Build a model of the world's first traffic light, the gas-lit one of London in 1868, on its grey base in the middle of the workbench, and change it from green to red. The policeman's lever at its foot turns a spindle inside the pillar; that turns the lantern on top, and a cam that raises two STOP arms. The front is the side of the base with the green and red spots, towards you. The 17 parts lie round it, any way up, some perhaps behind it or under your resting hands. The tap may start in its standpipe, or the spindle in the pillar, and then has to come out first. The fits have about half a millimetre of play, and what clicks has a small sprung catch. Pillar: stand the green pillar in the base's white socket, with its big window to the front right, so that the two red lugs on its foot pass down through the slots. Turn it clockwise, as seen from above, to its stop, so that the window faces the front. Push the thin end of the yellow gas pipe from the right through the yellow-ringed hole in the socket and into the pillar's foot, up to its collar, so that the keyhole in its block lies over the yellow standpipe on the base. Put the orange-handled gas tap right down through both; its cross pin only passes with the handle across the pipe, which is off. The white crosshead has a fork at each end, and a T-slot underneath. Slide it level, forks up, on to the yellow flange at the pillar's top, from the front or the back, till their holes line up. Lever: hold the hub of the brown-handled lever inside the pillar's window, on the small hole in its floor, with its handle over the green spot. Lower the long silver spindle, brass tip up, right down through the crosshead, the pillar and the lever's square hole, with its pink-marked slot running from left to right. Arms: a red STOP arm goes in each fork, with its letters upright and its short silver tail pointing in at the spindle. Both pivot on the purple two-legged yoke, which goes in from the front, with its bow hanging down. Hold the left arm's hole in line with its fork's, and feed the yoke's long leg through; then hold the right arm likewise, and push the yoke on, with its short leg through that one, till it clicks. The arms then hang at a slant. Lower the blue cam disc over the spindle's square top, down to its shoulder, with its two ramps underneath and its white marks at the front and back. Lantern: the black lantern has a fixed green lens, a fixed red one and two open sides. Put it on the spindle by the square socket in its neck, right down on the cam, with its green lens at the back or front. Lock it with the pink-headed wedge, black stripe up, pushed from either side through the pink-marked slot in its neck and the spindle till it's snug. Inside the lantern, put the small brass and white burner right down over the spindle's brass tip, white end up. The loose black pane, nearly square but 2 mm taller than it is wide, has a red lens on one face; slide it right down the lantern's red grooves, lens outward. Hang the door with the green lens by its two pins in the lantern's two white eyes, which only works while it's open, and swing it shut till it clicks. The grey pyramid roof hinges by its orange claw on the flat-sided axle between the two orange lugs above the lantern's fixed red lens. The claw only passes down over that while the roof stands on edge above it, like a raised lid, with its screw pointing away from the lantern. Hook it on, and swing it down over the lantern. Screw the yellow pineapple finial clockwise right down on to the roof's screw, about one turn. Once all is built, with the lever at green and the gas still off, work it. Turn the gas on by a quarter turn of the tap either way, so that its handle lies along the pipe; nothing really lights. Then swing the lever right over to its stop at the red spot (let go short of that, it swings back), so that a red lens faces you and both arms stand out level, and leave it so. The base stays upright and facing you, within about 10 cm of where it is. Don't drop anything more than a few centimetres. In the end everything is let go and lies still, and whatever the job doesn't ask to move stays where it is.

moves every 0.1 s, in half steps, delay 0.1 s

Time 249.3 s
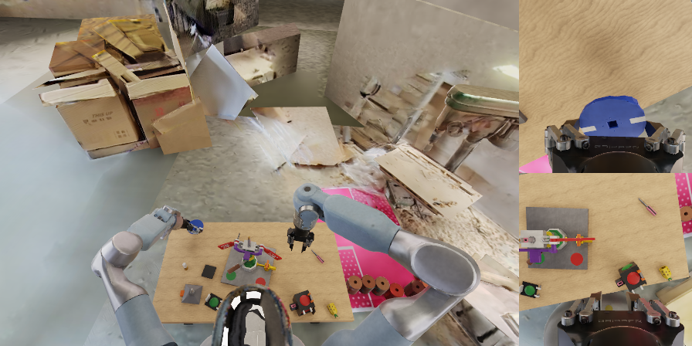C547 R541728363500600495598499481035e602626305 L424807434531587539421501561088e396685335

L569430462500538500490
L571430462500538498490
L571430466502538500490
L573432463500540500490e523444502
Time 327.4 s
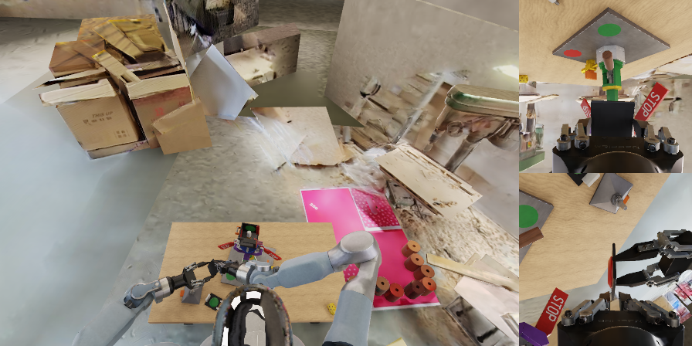C547 R456773372429554546429447453009e591693347 L457779367582528549451494587059e366715256

hold
hold
hold
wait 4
L500500500502500500516
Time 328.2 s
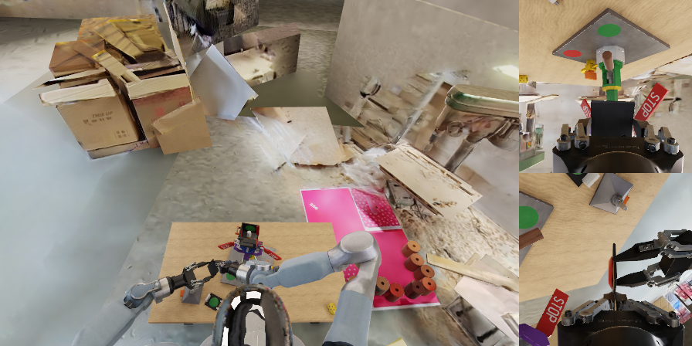C547 R456774372429554545429447454004e591694347 L456779367582529549450494587059e366715256

L500500500502500500516
L500502500500500500513
hold
hold
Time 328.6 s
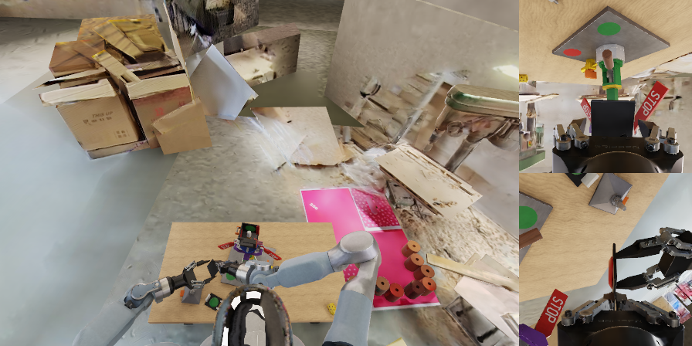C547 R456773372429554545430447453004e591694347 L457779367583528549451493587074e366714255

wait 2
L478494489
L460488478
L451486472
L451488472
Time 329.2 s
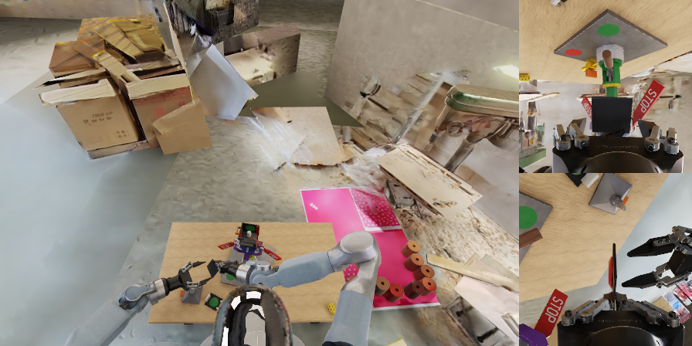C547 R456773372429554545430447453004e591694347 L452777365583527549451493587074e364705258

L454472477498504500500e489346591
L457458483498506500500e502348595
L470470489498506502500
R512458496503510491497 L462450492498506500500
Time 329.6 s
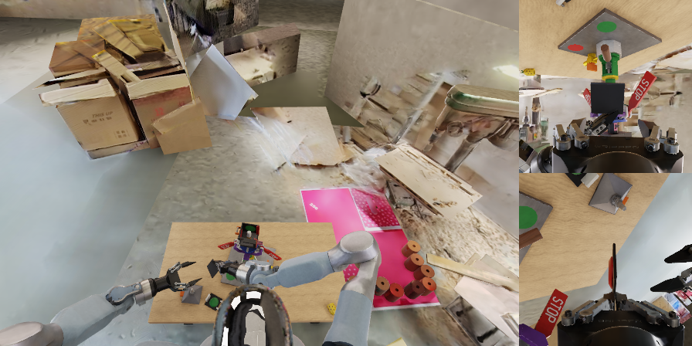C547 R456773372429554545430447453004e590692347 L443770361584527547452494588074e362679270

R521418492504518485497 L453418498499510496500
R511386480504516487497 L439406508502510498500
R517392483504516485497 L434412505502510498500
R523392490505518483497 L428420504500512498500
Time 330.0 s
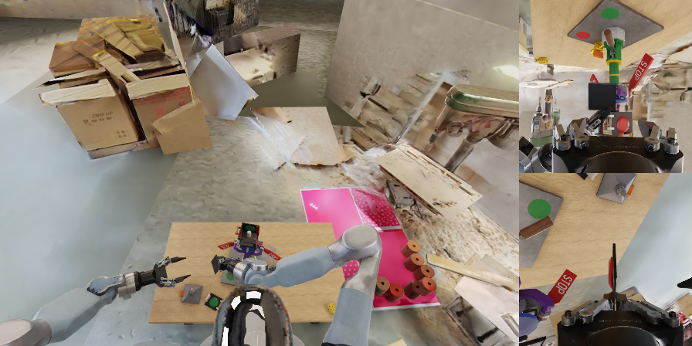C547 R461759371443561555418455464004e588682348 L434754359588524540459497591074e364669268

R528394497505520483497 L421426503500514498500e498504474
R527408504504518485497 L449456509502506500500e493522471
R528424510504516485497 L478484514
R531436513504514487497e486452490
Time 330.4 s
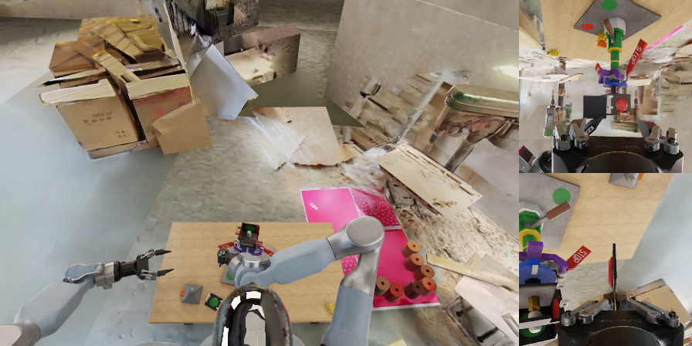C547 R469741371460567563408467476004e583668347 L423742360591523534466498594074e364668264

R534440523504516487497e491448485
R543448527502518486497 Le496518487
R539450528502516488497 Le495520483
R542460534502518488497e493432473 L501494504
